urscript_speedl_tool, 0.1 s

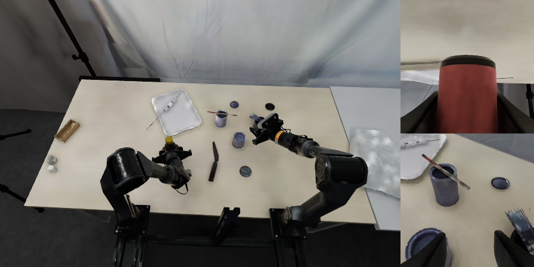R 247 803 517, -50 54 68, 79 -3 61, 43. L -131 856 435, -20 57 80, -97 -2 -23, 49. Camera 931, 0 86 52, 100 0 0

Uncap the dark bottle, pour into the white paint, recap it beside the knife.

speedl(in_tool([0.041, -0.155, -0.016, -0.22, -0.22, 0.22]), a=5) # right
rq_move(130) # right
speedl(in_tool([0.022, -0.099, -0.053, 0.25, -0.03, 0.24]), a=5) # left
rq_move(242) # left
